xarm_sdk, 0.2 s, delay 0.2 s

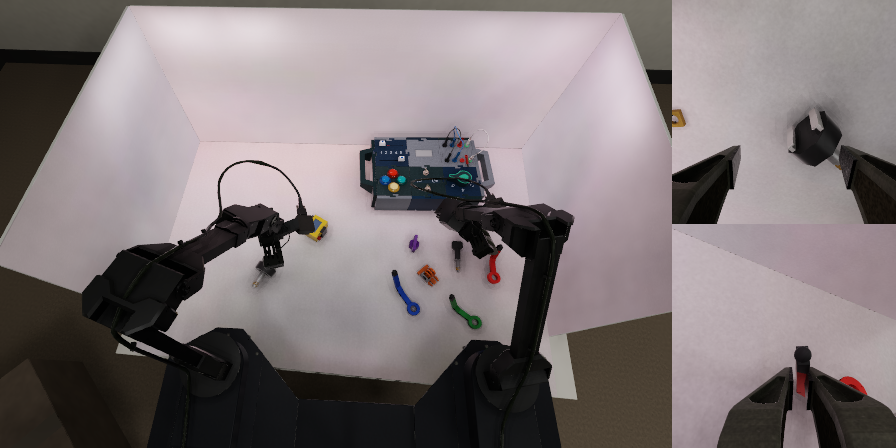R 321 -377 51, -30 -77 -56, -88 0 47, 7. L 280 225 98, -1 10 -99, -96 -29 -2, 68. Camera -13 37 922, 42 2 -91, 4 -100 -1
right.set_servo_cartesian([321.2, -376.8, 51.0, 140.0, -42.9, -60.1])
right.set_gripper_position(89)
left.set_servo_cartesian([279.8, 225.2, 98.1, -178.9, 5.9, -72.8])
left.set_gripper_position(840)

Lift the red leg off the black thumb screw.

right.set_servo_cartesian([326.5, -377.8, 51.2, 140.9, -43.6, -61.0])
right.set_gripper_position(0)
left.set_servo_cartesian([252.6, 247.2, 95.5, -179.7, 0.7, -35.6])
left.set_gripper_position(849)
